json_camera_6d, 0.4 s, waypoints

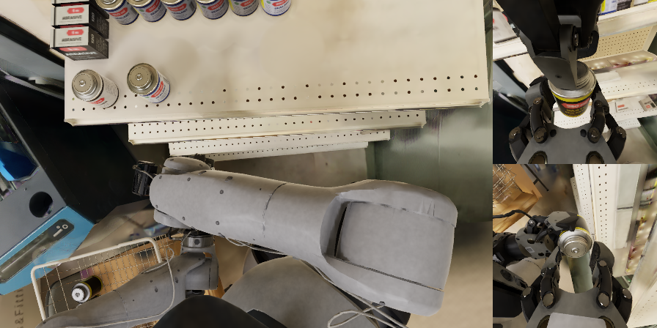R -110 27 766, -5 -7 100, 17 -98 -6, 55. L -112 21 811, 2 -100 3, 100 2 5, 67. Camera 715, -13 -5 -99
{"right": {"position": [-0.110, 0.027, 0.766], "rotation": [-0.984, -0.167, -0.058, 0.170, -0.983, -0.061], "gripper": 0.055}, "left": {"position": [-0.112, 0.021, 0.811], "rotation": [0.049, -0.026, -0.998, 0.999, 0.024, 0.049], "gripper": 0.067}}

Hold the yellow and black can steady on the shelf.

{"right": {"position": [-0.109, 0.027, 0.767], "rotation": [-0.984, -0.168, -0.057, 0.171, -0.983, -0.063], "gripper": 0.015}, "left": {"position": [-0.112, 0.021, 0.811], "rotation": [0.048, -0.026, -0.998, 0.999, 0.024, 0.048], "gripper": 0.027}}
